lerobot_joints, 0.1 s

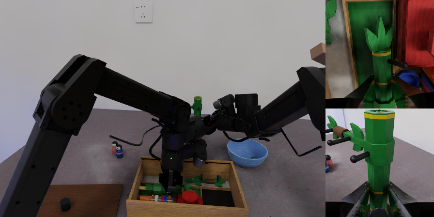R joints 17 121 78 26 -39 -12, 518 -35 145, 53 81 -26, 84 -55 -1, 24. L joints -43 120 91 -60 -4 43, 300 39 33, 3 4 -100, -100 -7 -3, 20. Camera -195 -17 478, 92 14 -38, 15 -99 0
{"right_j1.pos": 17.0, "right_j2.pos": 121.1, "right_j3.pos": 78.2, "right_j4.pos": 25.6, "right_j5.pos": -38.7, "right_j6.pos": -12.1, "right_grip.pos": 27, "left_j1.pos": -43.3, "left_j2.pos": 120.2, "left_j3.pos": 91.0, "left_j4.pos": -59.6, "left_j5.pos": -3.5, "left_j6.pos": 43.1, "left_grip.pos": 22}

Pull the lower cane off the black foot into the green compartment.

{"right_j1.pos": 17.0, "right_j2.pos": 121.1, "right_j3.pos": 78.2, "right_j4.pos": 25.6, "right_j5.pos": -38.7, "right_j6.pos": -12.1, "right_grip.pos": 15, "left_j1.pos": -43.4, "left_j2.pos": 120.8, "left_j3.pos": 89.9, "left_j4.pos": -57.6, "left_j5.pos": -3.5, "left_j6.pos": 43.1, "left_grip.pos": 8}
